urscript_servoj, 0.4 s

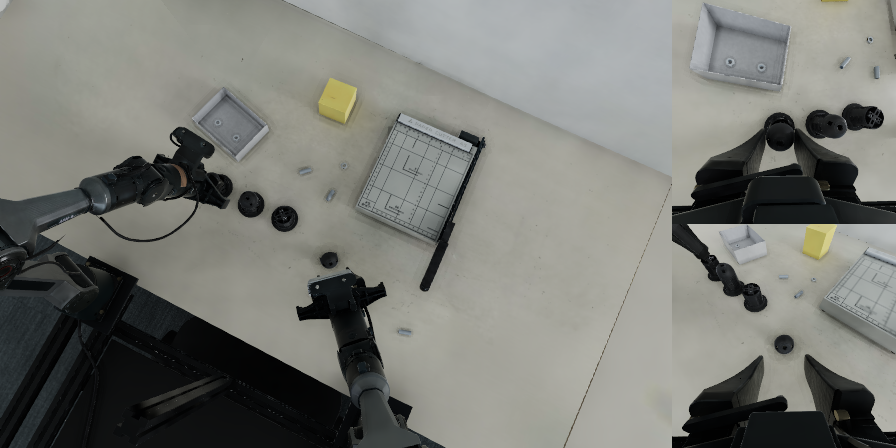R joints 41 82 -14 -5 -18 3, 216 -111 62, 51 45 -74, 66 -75 0, 49. L joints -20 89 -35 -1 19 -10, 284 197 62, 35 -13 -93, -16 -98 7, 35. Camera 130 -156 1101, 17 8 -98, 43 -90 0
servoj([0.7087, 1.4329, -0.2446, -0.0813, -0.3130, 0.0540]) # right
rq_move(128) # right
servoj([-0.3564, 1.5597, -0.6196, -0.0237, 0.3274, -0.1755]) # left
rq_move(166) # left

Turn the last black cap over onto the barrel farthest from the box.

servoj([0.6443, 1.6021, -0.2813, -0.2487, -0.4714, 0.1108]) # right
rq_move(126) # right
servoj([-0.3572, 1.5536, -0.6121, -0.0296, 0.3289, -0.1639]) # left
rq_move(197) # left
